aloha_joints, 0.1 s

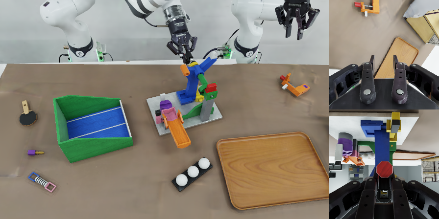R joints 47 -4 31 -141 -87 131 -51, 246 84 146, 83 26 -49, -30 95 -1, 20. L joints -16 -56 -2 -144 14 105 -139, 333 420 341, 31 22 -93, 74 55 38, 38. Camera 1030 -45 896, -58 3 -82, 2 100 2
[-0.276, -0.974, -0.032, -2.509, 0.249, 1.825, -2.426, 0.43, 0.814, -0.074, 0.536, -2.454, -1.512, 2.284, -0.897, 0.23]

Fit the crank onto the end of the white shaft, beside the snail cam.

[-0.276, -0.974, -0.032, -2.509, 0.249, 1.825, -2.426, 0.43, 0.792, -0.029, 0.520, -2.413, -1.549, 2.302, -0.901, 0.00]
